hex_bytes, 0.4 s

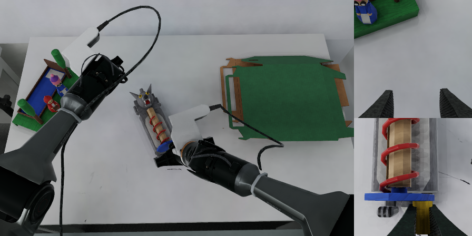R -10 756 263, -28 86 42, 91 10 40, 13. L -213 694 419, -30 86 41, 68 -11 73, 40. Camera 850, -1 91 42, 100 1 0

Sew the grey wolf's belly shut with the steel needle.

7F97FD80880D7FD7F4FFF8028077FF7E17FB7F6930
